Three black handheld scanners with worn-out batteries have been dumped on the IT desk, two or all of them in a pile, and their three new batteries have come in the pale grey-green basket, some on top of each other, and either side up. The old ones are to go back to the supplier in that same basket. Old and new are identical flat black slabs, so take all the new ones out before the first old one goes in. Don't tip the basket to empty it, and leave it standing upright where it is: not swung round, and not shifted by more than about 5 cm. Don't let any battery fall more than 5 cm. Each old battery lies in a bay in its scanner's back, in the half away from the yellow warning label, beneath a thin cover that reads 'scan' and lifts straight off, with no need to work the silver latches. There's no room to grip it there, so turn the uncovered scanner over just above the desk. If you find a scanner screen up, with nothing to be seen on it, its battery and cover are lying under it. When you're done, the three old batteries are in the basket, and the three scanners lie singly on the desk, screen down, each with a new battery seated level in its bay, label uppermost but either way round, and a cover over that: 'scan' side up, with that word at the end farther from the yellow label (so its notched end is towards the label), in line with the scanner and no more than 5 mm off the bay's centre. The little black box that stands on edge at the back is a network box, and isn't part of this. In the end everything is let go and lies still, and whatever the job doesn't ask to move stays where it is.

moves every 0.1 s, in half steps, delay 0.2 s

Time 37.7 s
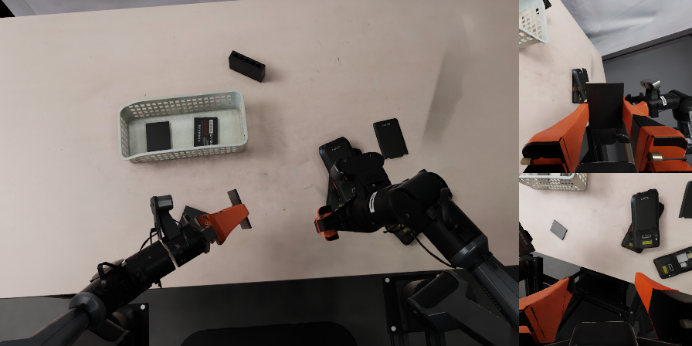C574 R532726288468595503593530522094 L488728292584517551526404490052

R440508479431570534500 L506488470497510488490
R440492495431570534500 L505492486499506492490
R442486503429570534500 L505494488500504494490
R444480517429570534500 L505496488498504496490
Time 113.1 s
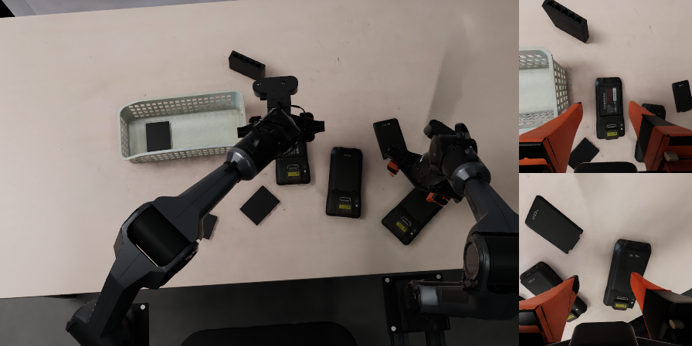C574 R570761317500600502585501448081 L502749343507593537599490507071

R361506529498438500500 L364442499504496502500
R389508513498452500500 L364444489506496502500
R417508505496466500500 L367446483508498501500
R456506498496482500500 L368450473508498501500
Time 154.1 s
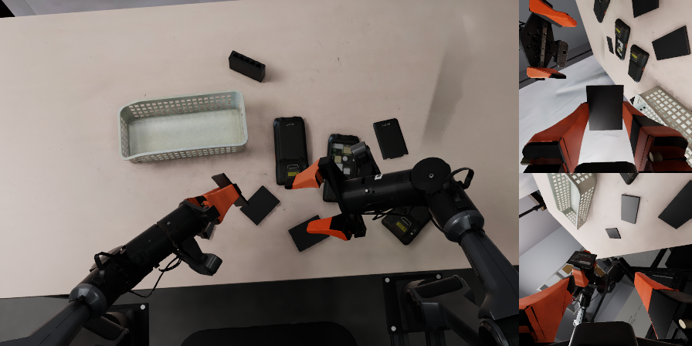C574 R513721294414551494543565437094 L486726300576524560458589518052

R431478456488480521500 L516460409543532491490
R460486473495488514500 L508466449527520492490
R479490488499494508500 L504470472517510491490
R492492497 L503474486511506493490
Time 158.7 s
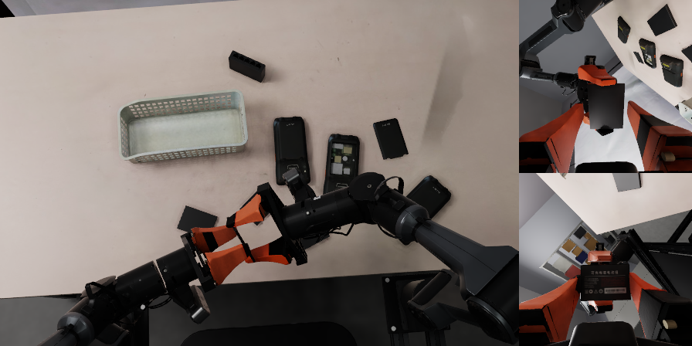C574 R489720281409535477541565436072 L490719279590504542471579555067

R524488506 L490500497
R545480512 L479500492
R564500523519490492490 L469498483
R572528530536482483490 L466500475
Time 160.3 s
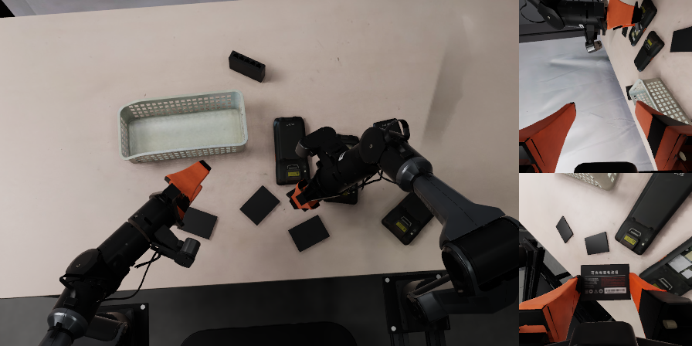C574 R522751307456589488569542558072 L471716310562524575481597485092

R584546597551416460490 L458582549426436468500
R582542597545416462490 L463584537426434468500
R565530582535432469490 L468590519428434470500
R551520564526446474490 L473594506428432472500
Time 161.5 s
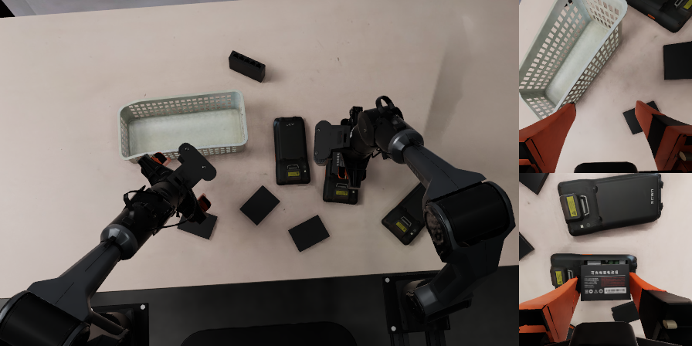C574 R542764328490599507509494599072 L457760314505593535578519440092

R502500504 L521540411444448501500
L520526427456462502500
L512514453474480504500
L506506472486492503500
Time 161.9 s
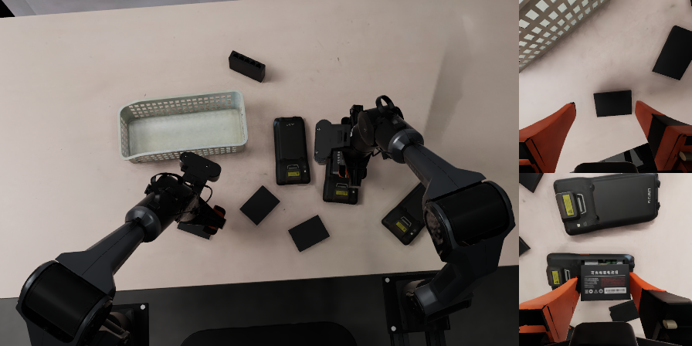C574 R542764329490599508509493599072 L460767301499600508593504462092

L503504484492498501500
L503502488
L501502488
L501502488
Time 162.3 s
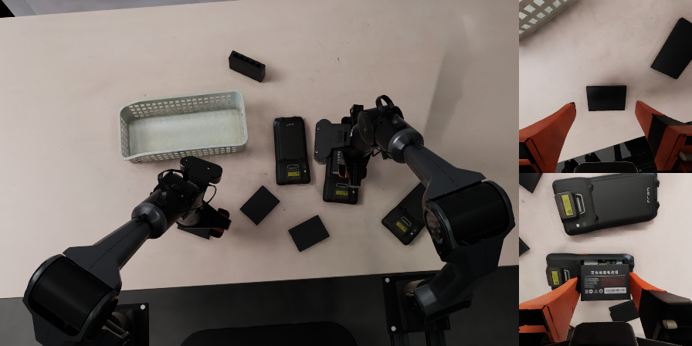C574 R542764329490599508509493599072 L461768298498600501595502468092

L501502490
L501502492
L500502496
hold
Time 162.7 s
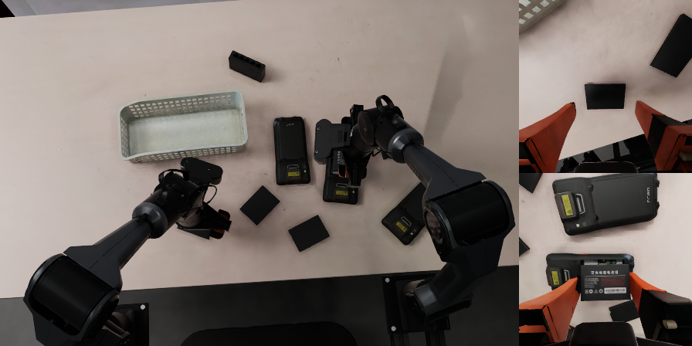C574 R542764329490599508509493599072 L461768297498600499595502469092

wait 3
R500508500 L500516500
R500516500500502502490 L500530502502502500500
R500522500 L500542502
R500524496 L500546504
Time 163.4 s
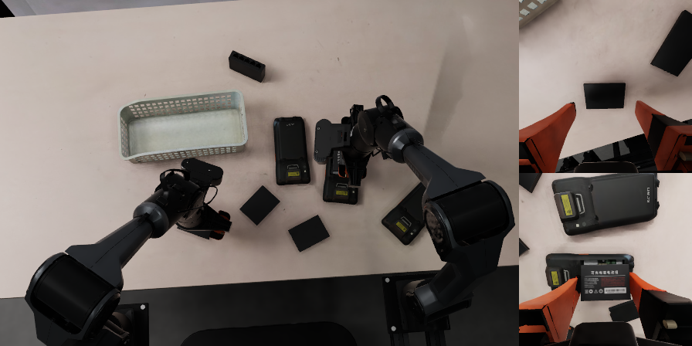C574 R542765330490599508510493599072 L461769296497600498595502468092

R499518492 L501536506
R499512492 L501526506
R499506492 L501514506
R499506492 L502508504
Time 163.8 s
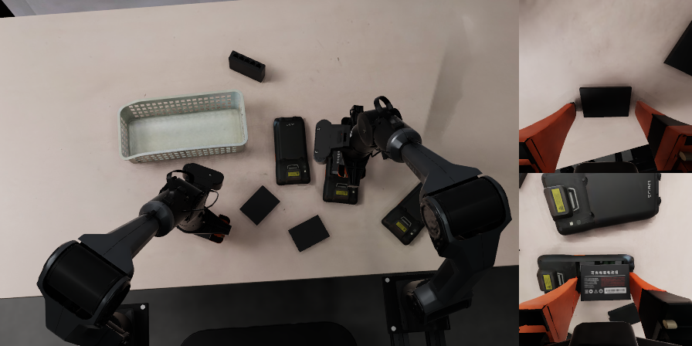C574 R543767330490599509511492599072 L461776296497600498595503468092

R499504492 L502504504
R499504492 L502502504
R495504490 L502502504
R491502489 L502502504
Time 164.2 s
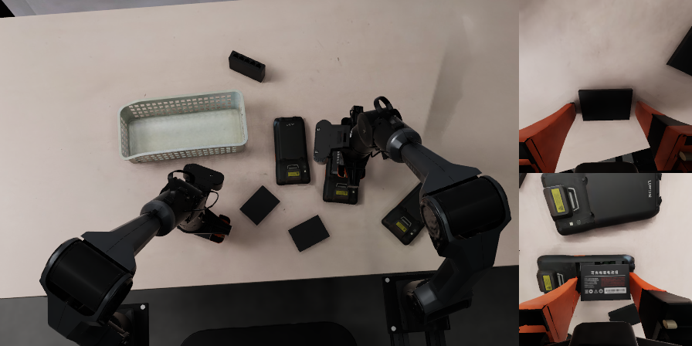C574 R543767330490599509511493599072 L461776296497600498595502468092

R489500491 L502502504
R487498491 L502502504
R489498493 L502502502502498498460
R492498495 L500502502502498500460
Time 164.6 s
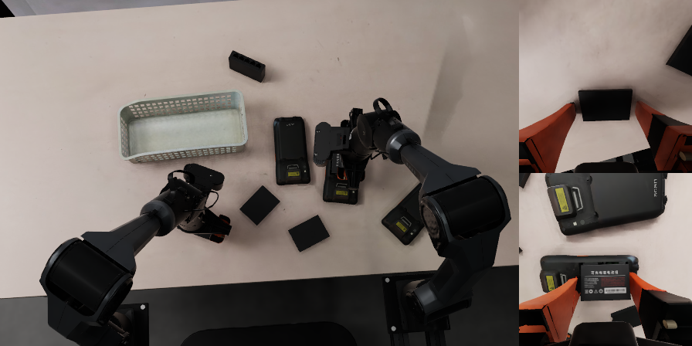C574 R542768329490599508510494599072 L461776297497600499594502467092

R496498498 L498502500500498500474
R496496498 L496502498500498502482
R496496498 L496502498500500502482
R496496500 L496502498498500502482
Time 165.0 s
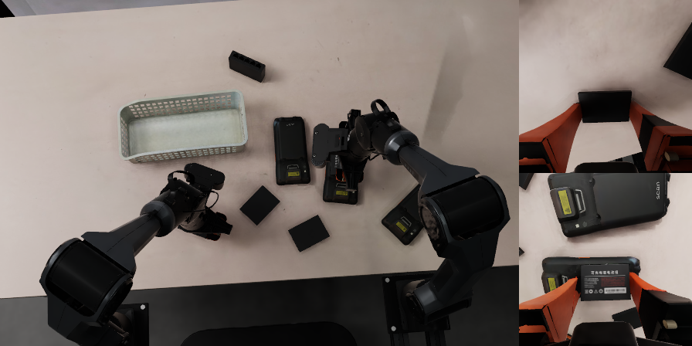C574 R542768328490599508510494599072 L462776297498600500595502467072

hold
hold
hold
hold
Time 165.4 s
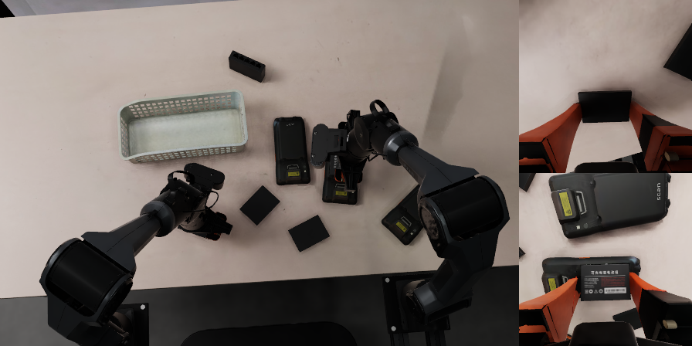C574 R541768328490599508510494599072 L462776297498600500595502468072

R500498500500498500514
R500500500500498500511
R500500500500500500508
hold
hold
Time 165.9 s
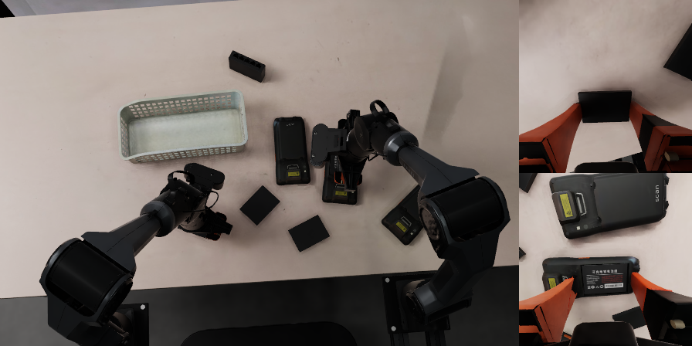C574 R541768328489599508510493599082 L462776297498600500595502468072

hold
L498478502
L498454502
L498412504500498500490
L501372514504498498490
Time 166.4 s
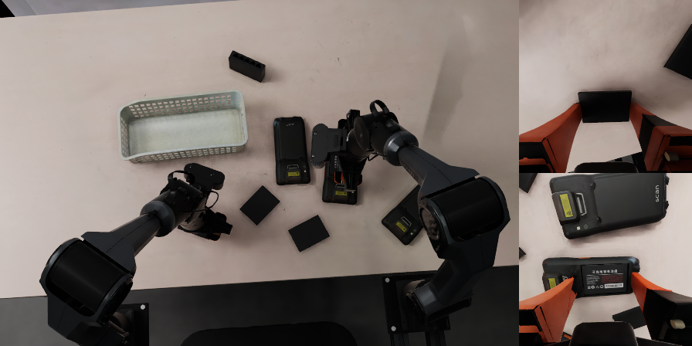C574 R541768328489599508510493599082 L461776296497600497595502468072

R502486500500500500511 L507366561510486495490
R502472498500500500511 L510378601515476493490
R502462500500500500506 L503406635517466491490
R502458502 L496426650517462491490
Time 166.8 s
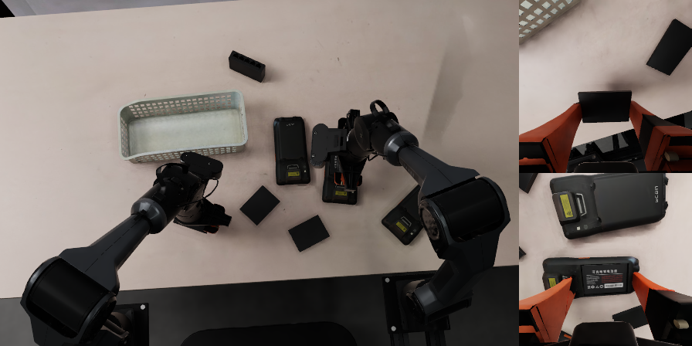C574 R541766328489599508510493599092 L462759302497600498596502473072

R504472502 L479444653517458491490
R504486502 L469448652517458491490
R504494502 L456458647515460493490
R504496504 L446468640512460495490
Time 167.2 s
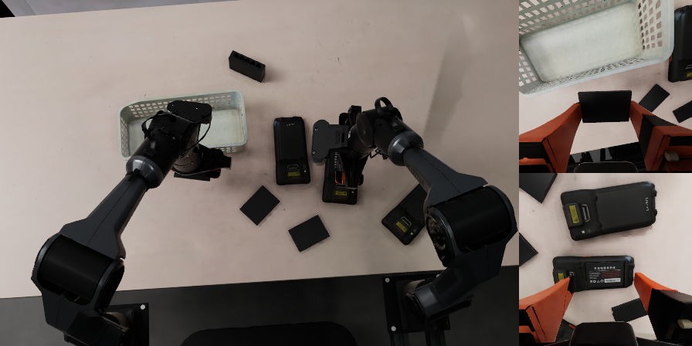C574 R540762328488599508510493599092 L460751327501600506600499495072

R504496504 L458496597504472498490
R504496504 L473516558498482500490
R504498502 L490510525498492500490
R504498502 L497494512
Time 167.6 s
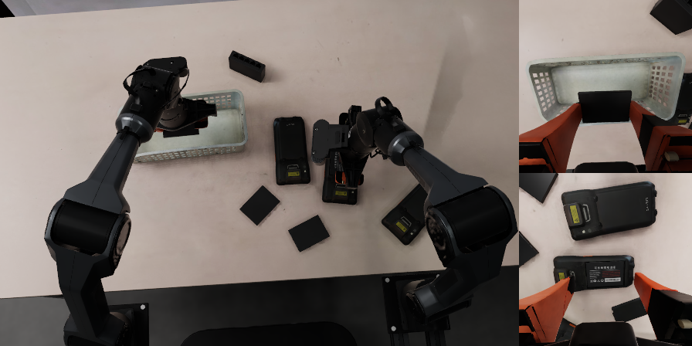C574 R541762328489599508510493599092 L453753344501600507599499512072

L499478510
L501472510506500499490
L501470510506500499490
L499472510506498499490
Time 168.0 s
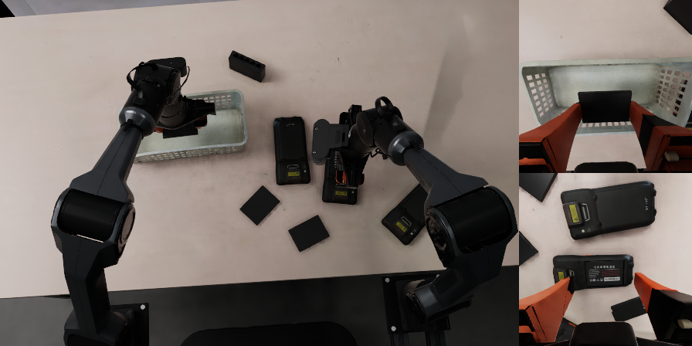C574 R541761328489599508510493599092 L453756344500600504599500513072

L499476508506498499490
L500482506
L500484504
L500490504
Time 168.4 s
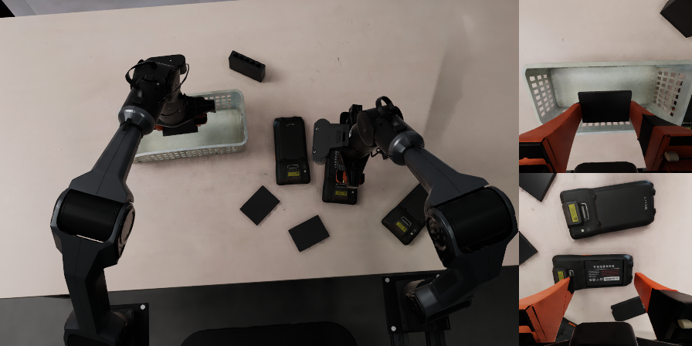C574 R541761328489599508510493599092 L453754345500600506599499513072

L500496502
L498498500
hold
hold
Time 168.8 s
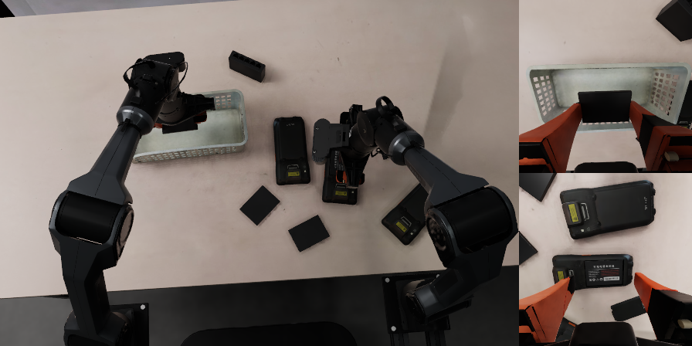C574 R541761328489599508510493599092 L453753345501600507599498514072

hold
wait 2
R506484502500508500488 L502524498496502502490
R511468507498516500488 L504544498492502501490
R532472521494544500493 L506578499486502503490
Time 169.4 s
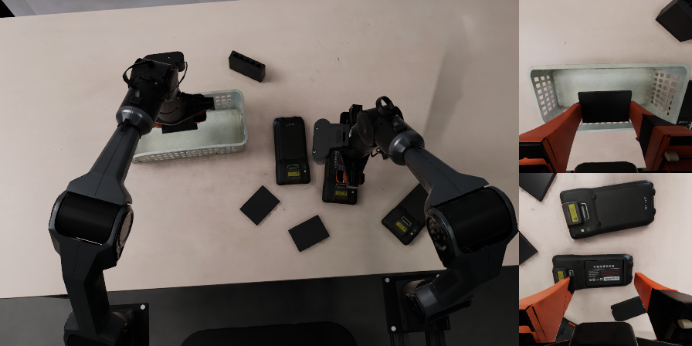C574 R541761328489599508511493599088 L453753345500600507599499514072

R554486533490568499500 L506606495482502504490
R569506538488586499500 L506610499488502503490
R575524538486594499500 L508602503
R578536532484596497500 L508576505
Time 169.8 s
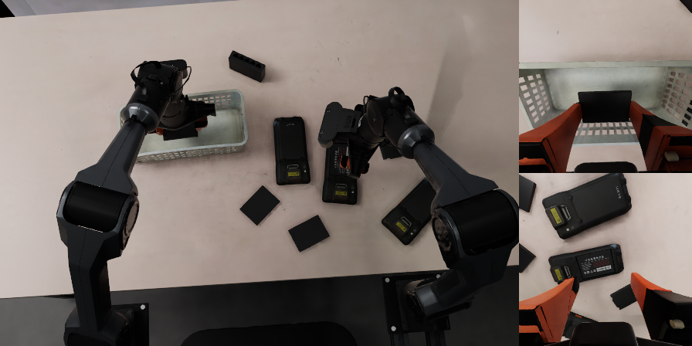C574 R548756334492599509541495591081 L452765344498600498599502514072

R580538531484596497500 L508558503
R580536527486594497500 L508536501
R580536523488592497500 L508524499
R565532515490574497500 L508518499
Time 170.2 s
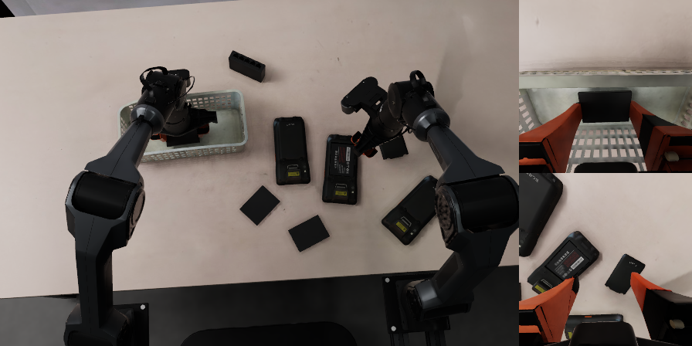C574 R560760340497600505582500557081 L452773345498600499599502514072

R550528508492556499500 L508516497
R526520502494532500500 L508516497498502500514
R510514499496514500500 L508516497498502500514
R502512498 L506514497498502500511
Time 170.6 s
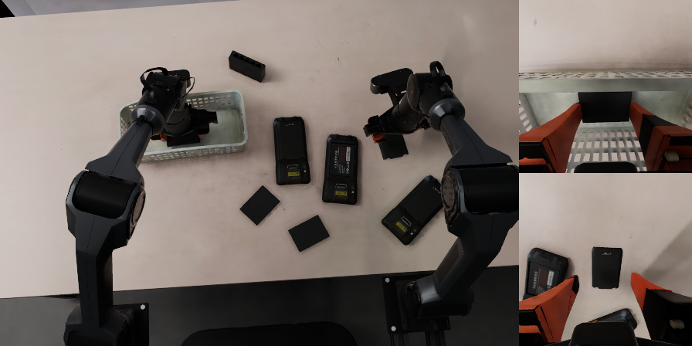C574 R568763342499600502596500527081 L452774345498600499599502514073

R500510498 L504510498
R500510498 L502506500
R500512498
R500510498
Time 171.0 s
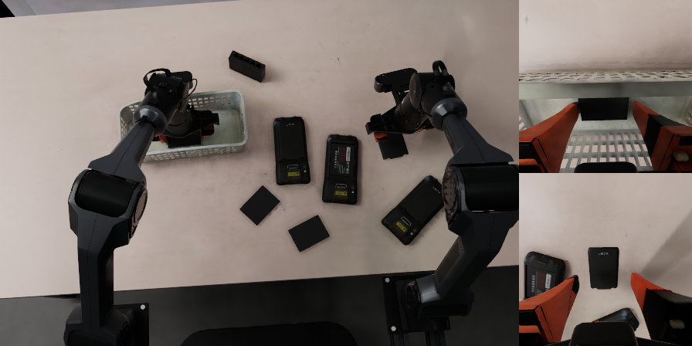C574 R569764343499600502597500523081 L453775345498600498599502514084

R500506498
hold
hold
hold
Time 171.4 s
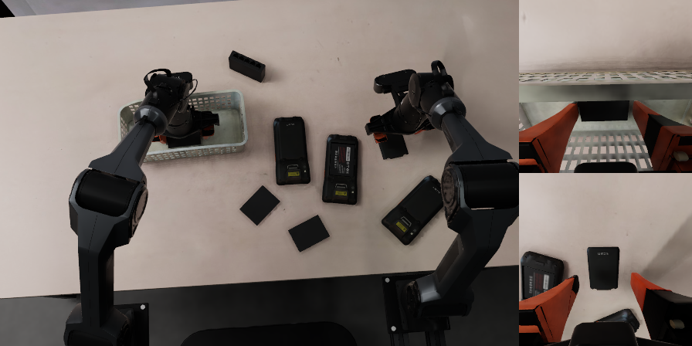C574 R569765342499600501597500523081 L453775345498600498599502513084

L498476500
L494452500
L494416500504498498500
L496384498508498499500
L496362498516500495488
L496354498525500494488
L517360491527508492493
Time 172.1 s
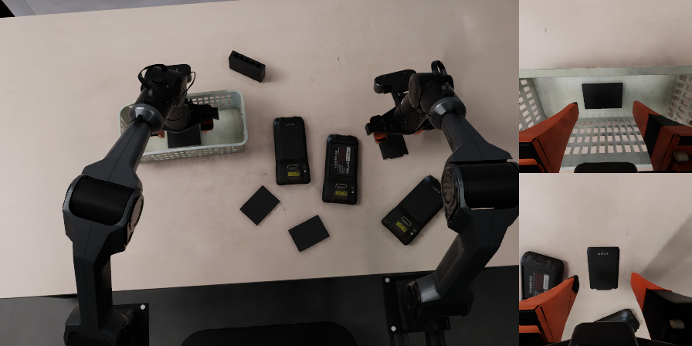C574 R569765342499600501597500523081 L454762345499600502599501513080

L538370483527516494500
L577430464514534499500
L613480449504548504500
L630516436495556508500
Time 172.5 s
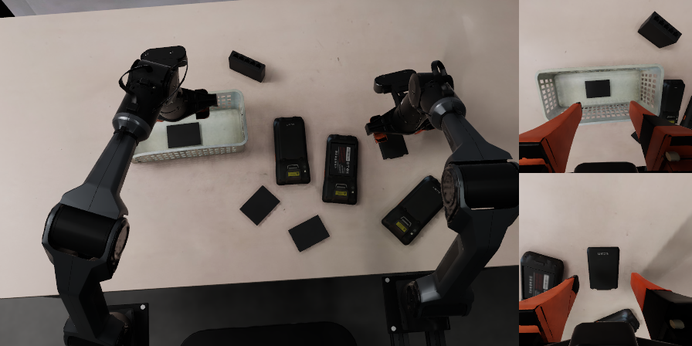C574 R569765342499600501597500523081 L459742345504598517600495506073

L628530430493558507500
L621538424491558509500
L617540419491556509500
L612540411491556511500
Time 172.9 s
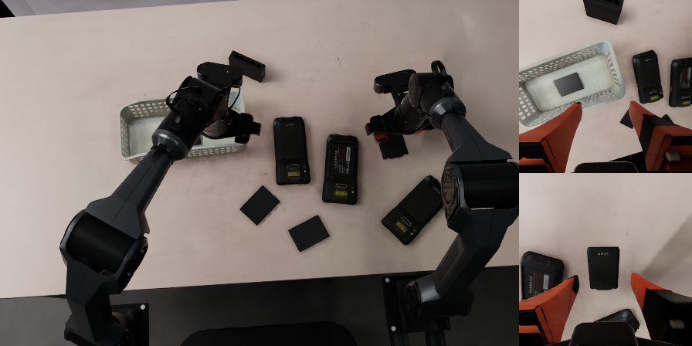C574 R569765342499600501597500523081 L479744336506599514597497478073

L608538407493556509500
L603536400493558509500
L597536396495558510500
L589536389495558510500
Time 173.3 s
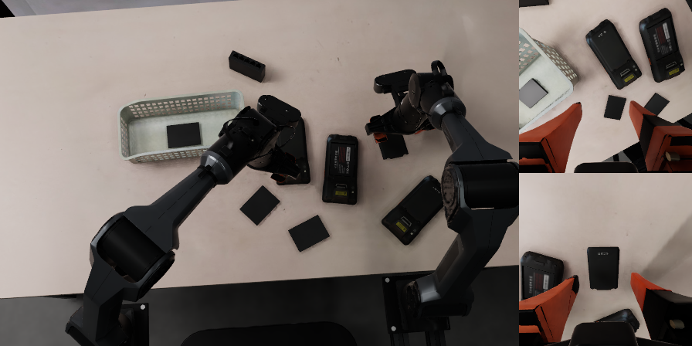C574 R569765342499600501597500523081 L501752320504600507583500445073

L584534385495556510500
L573544390495552510500
L563554395495548510500
L540558431495534508500
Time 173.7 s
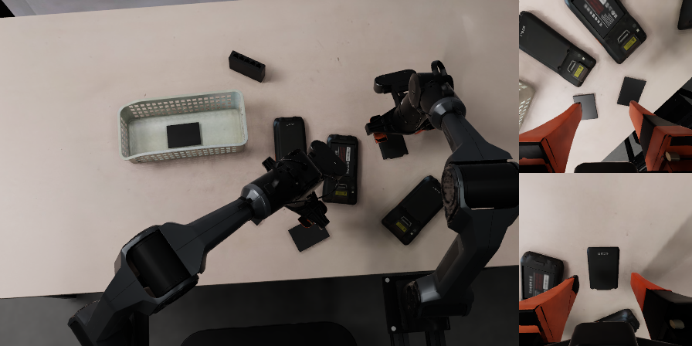C574 R569765342499600501597500523081 L514757304502600504564502423073

L523558464498520504500
L509538493500506502500
L500520500
L498506500
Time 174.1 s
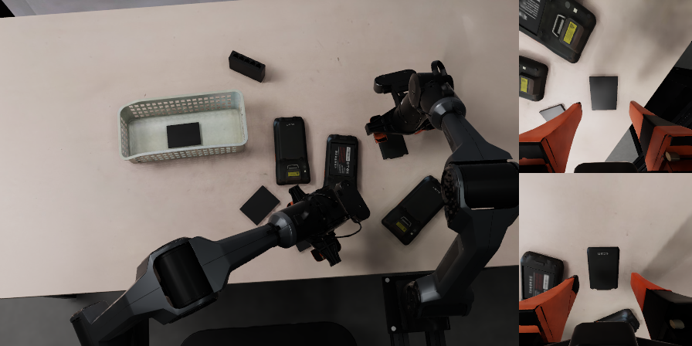C574 R569765342499600501597500523081 L521767292498600501548502413073

hold
hold
hold
R496514500 L496514506
R492530499500502500500 L495528508
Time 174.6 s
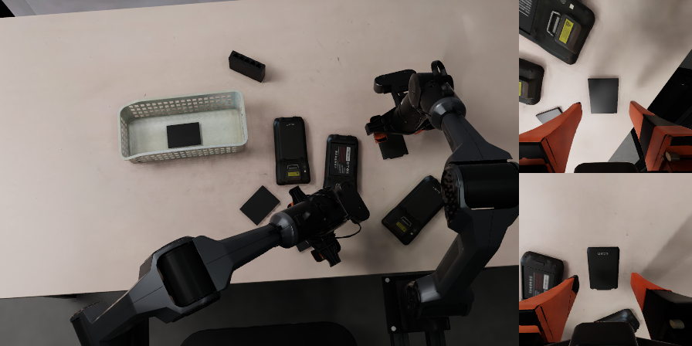C574 R569765342499600501597500523081 L521768292498600501548502413073

R492542499 L498538506
R494544503502504500500 L498544506
R494534505 L498536506
R495524508 L500528504
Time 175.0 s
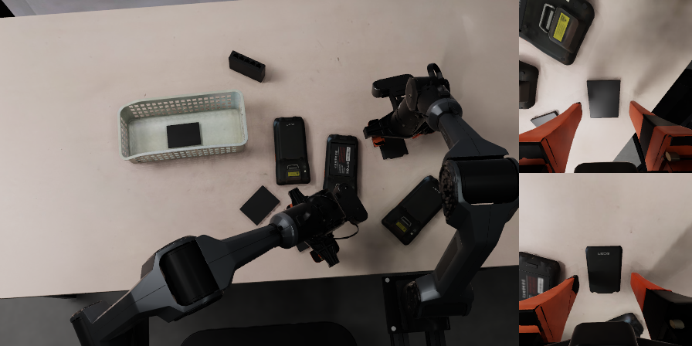C574 R569771341500600499598501522081 L521773292498600501549502413073

R495512508 L500514504
R498506506 L498508504
R498502506 L498504504
R498502506 L498502504
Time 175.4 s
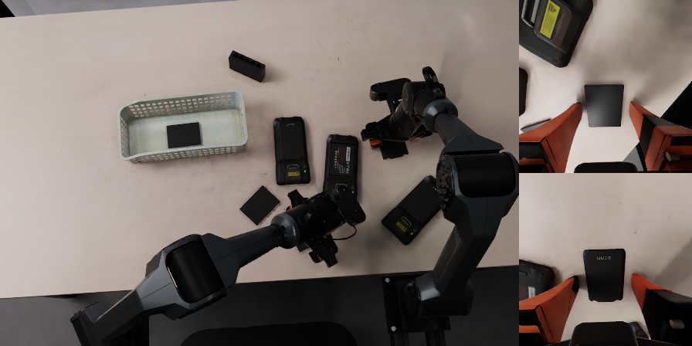C574 R569773341500600499598500521081 L521776292498600501549502413073

R498502506 L498502502
R498502506 L498502504
R498502504 L498502504
R498502504
R498502504502498500460 L498502502500500500460
R498502500502498500460 L498502502500500500460
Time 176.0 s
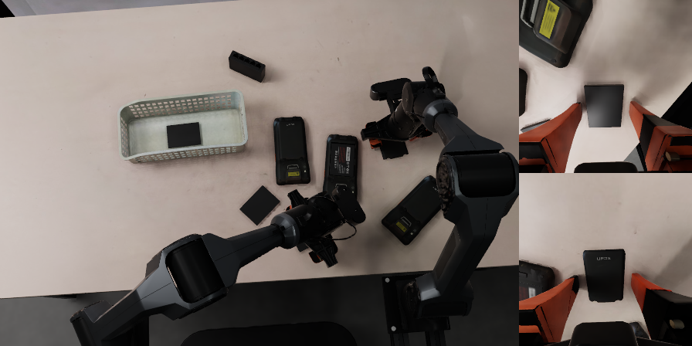C574 R569773342500600500598500520081 L521776292498600501548502412073

R500502498500500500473 L498502502500500500473
R502502496498500500482 L498502502500500500481
R502502496498500500482 L498500500500500500481
R502502496500500500482 L498500502500500500481
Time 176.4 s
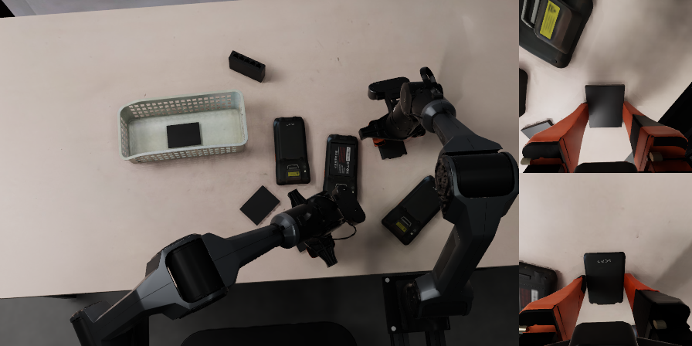C574 R568773342500600501598500521059 L521776292498600501548502412052

R502502496
R502502496
R502502498
hold
R502502496
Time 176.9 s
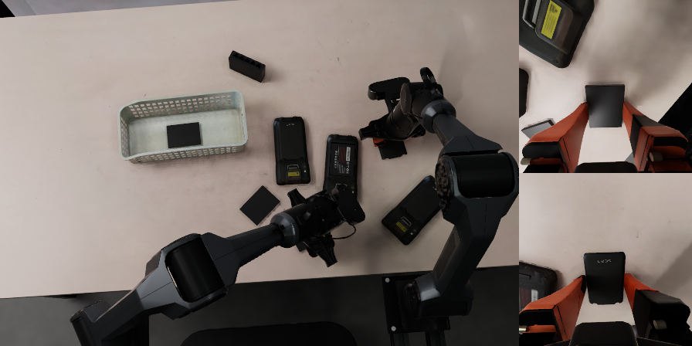C574 R568773342500600502598500521059 L521776293498600501548502412052

hold
R504478496 L498476498
R504456496 L496452500
R483428489498506500490 L484420519500490500490
R457400486498514500490 L477390540502482498490
R414410477500528500490 L459392579505464492490
R378430466502540500490 L441406606507450491490
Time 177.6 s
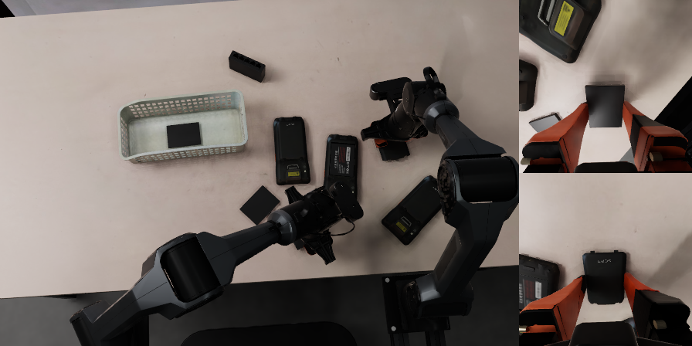C574 R567767340500600499598500519059 L519770295497600501551502414052

R368464451502546502490 L422424618507442489490
R372484441502548502490 L412432617507440489490
R413510455502536502490 L405432611509440489490
R448524478504524502490 L399434602509440491490
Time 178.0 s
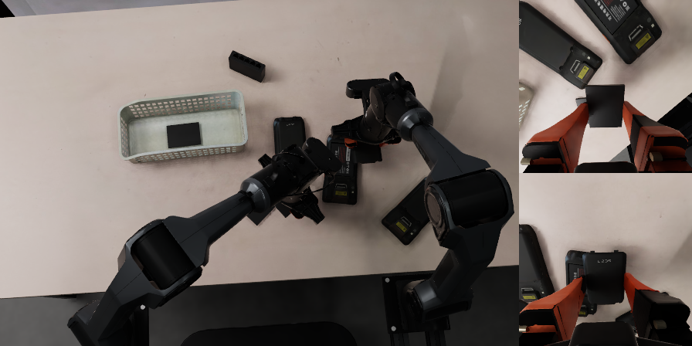C574 R547762333501600499600499499059 L507759314502600504574501432052

R476514498506512502490 L392436593509440491490
R486504505504506502490 L386436587509440491490
R490494505 L379434578509440491490
R492492505 L374434572509440491490
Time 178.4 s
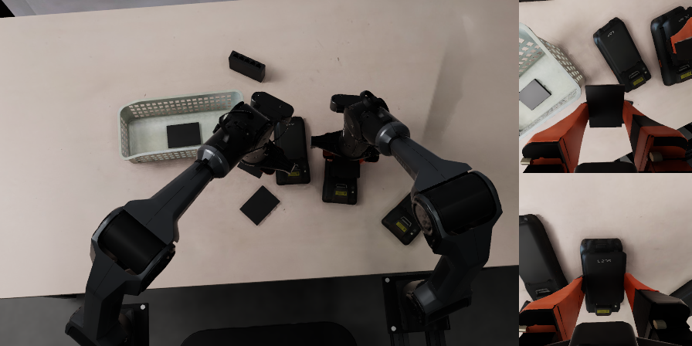C574 R542766330501600500599499490059 L488752330504599509592500461052

R492490503 L368436561509440491490
R492490503 L365438555509440491490
R494490503 L382482540500448496490
R494490505 L401526530490456499490
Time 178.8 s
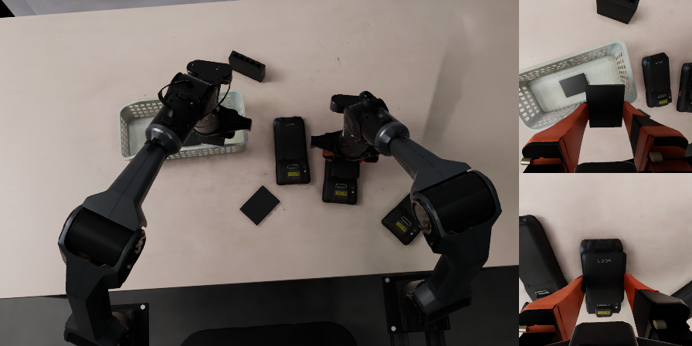C574 R542766330501600500599499490059 L469745341505599514599497490052

R496492504 L447550512484474503490
R498494502 L480560502482488503490
L500536498488496503490
L508508499
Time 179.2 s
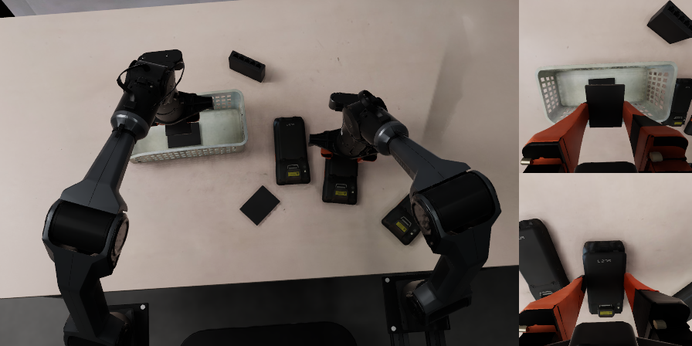C574 R541765331500600501599500489059 L452752345501600508599498513052

L510490501
L512484503
L512484503
L512484503
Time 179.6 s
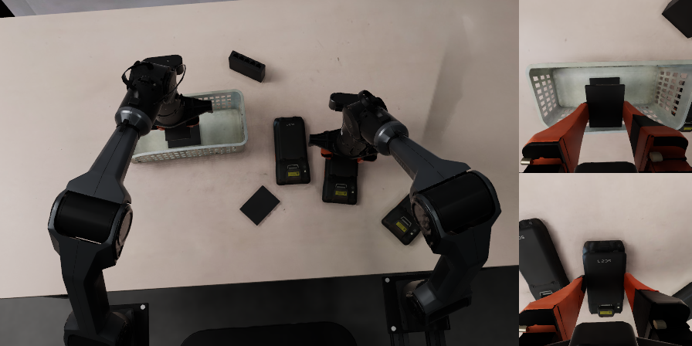C574 R541765331500600501599500489059 L452755345500600506599499513052

L510488501
L506492499
L504494498
hold
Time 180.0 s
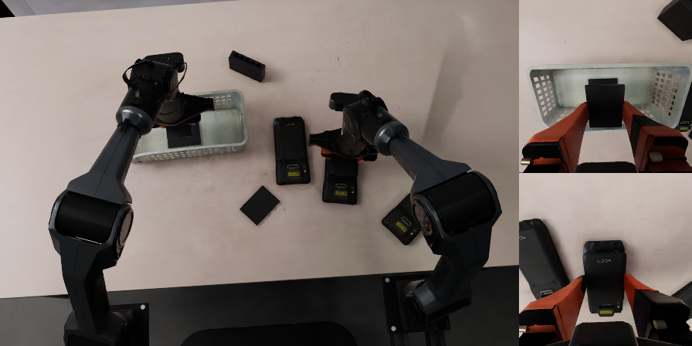C574 R541765331500600501599500489059 L453753345500600506599499514052

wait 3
R498510500 L502518502498500500490
R496520498 L502538502494502501490
R496524498 L504570502488502503490
R498528496 L504596500484502503490
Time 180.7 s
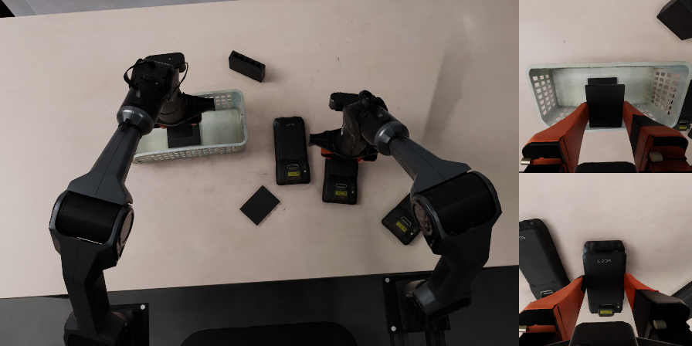C574 R541765331500600501599500489059 L453754345500600505599499514052

R500524496 L504600500488502503490
R500520498 L504592504
R500516498 L504568504
R500516498 L502552502
